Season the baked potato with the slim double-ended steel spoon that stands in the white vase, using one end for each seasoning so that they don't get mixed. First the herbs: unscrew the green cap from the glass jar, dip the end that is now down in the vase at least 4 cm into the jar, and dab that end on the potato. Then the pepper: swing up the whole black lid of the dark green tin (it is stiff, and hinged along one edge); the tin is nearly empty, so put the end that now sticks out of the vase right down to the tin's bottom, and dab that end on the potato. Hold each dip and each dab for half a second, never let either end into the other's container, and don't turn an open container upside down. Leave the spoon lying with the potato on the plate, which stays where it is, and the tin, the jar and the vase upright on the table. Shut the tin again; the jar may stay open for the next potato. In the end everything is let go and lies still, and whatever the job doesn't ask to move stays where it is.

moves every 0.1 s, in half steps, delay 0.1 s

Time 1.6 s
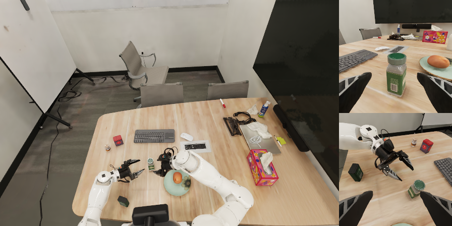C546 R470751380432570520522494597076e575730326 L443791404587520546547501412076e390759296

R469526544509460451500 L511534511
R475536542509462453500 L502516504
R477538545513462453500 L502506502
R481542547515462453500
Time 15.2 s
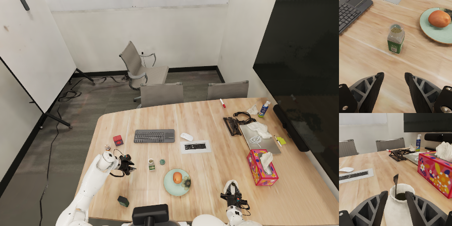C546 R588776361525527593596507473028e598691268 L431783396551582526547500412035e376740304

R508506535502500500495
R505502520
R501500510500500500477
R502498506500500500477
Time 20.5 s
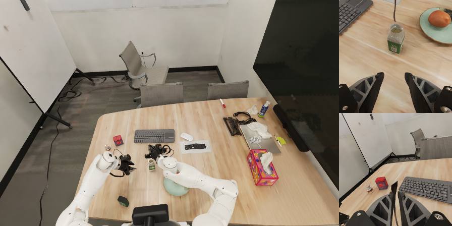C546 R457749415445530578583526549007e564737332 L431783396551582526547500412035e376740304

R502584498
R502582498
R500566496
R500552496e493524485
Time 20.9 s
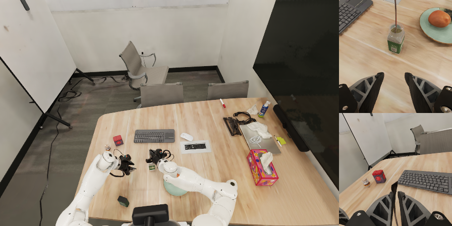C546 R458763415445530578583526549007e563741330 L431783396551582526547500412035e376740304

R500532498e493518489
R502522500
R502508502
R500504500
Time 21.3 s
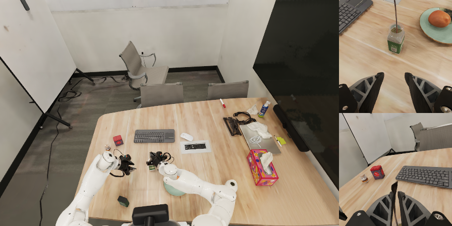C546 R458769415445531578584526548007e562744329 L431783396551582526547500412035e376740304

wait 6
R500486500
R500472500
R502434502
R504408504
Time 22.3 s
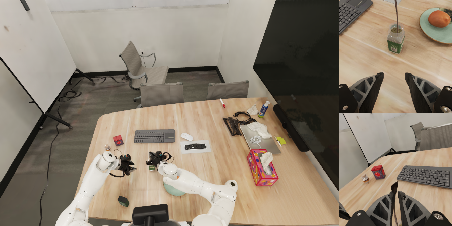C546 R457766414445532577583526548007e563743329 L431783396551582526547500412035e376740304

R506388504
R508388503
R548426479506500498494e538488478
R583466456508500499494e574492443
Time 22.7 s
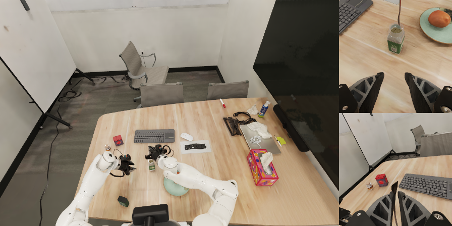C546 R459747413445531578583526549007e566738330 L431783396551582526547500412035e376740304

R604510443504502496494
R604520439504502496494
R605526437506500496494
R605528437506500496494
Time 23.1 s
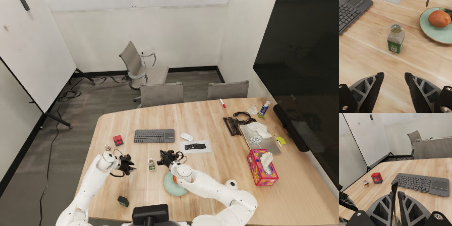C546 R479748402446529579584522549007e583732315 L431783396551582526547500412035e376740304

R604530439
R602532439504500496494
R573542457
R544562471
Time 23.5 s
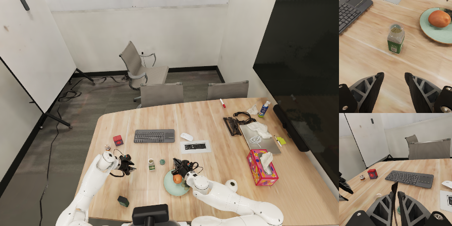C546 R499753391446525581584519550007e596716298 L431783396551582526547500412035e376740304

R521548487
R510536497
R502514500
R500506498
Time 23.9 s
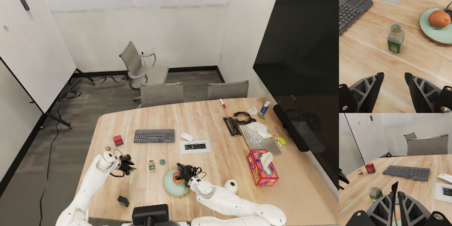C546 R503761388447526580585518550007e597714295 L431783396551582526547500412035e376740304

hold
hold
R502504502
R502510504
R502510504
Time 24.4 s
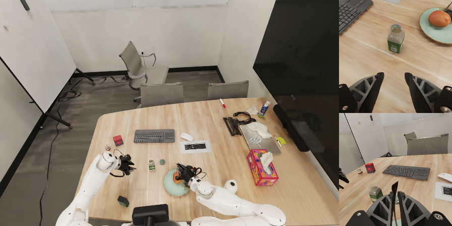C546 R503762389447526580585518550007e597715295 L431783396551582526547500412035e376740304

R502510502
R502510502
R500512500
R500510500
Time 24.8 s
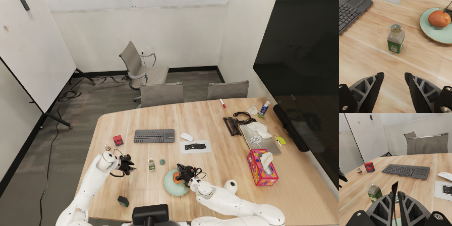C546 R504764389447526580585518550007e597716295 L431783396551582526547500412035e376740304

R500510500
R500510500
R500510500
R500514500
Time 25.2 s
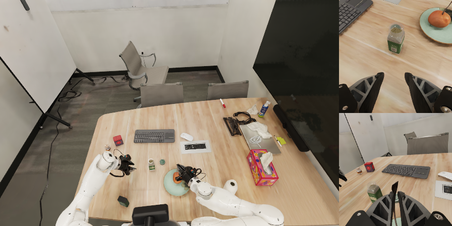C546 R503766389446526580584519550007e597717296 L431783396551582526547500412035e376740304

R500500500500500500494
R500500500
hold
hold
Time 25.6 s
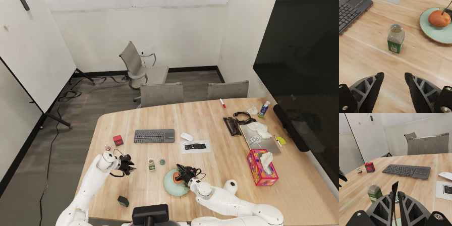C546 R503766389446525580584519550006e597717296 L431783396551582526547500412035e376740304

hold
R500502500
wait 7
R500488500
R498474500
R480476493485502479494
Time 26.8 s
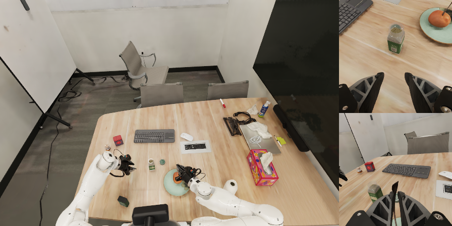C546 R503765389446526580584519550006e596718297 L431783396551582526547500412035e376740304

R461486485473504460494
R451488483471502456494
R461500489469502456494
R468510496469502456494
